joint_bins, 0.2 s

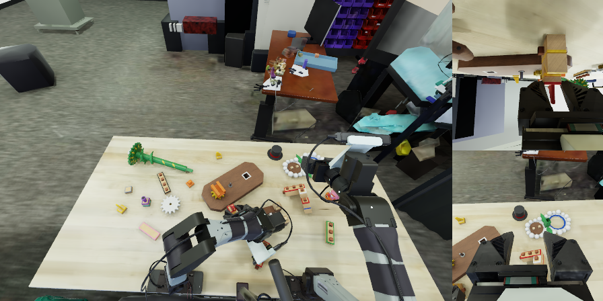R joints 1 62 74 -39 2 1, 361 -247 325, 89 -1 -45, -1 -100 0, 57. L joints -65 103 69 -62 -46 84, 250 41 79, 62 37 -69, -50 86 2, 31. Camera -58 76 865, 63 1 -78, 4 -100 2

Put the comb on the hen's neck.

129 128 128 128 129 128 158 128 127 131 125 121 127 132
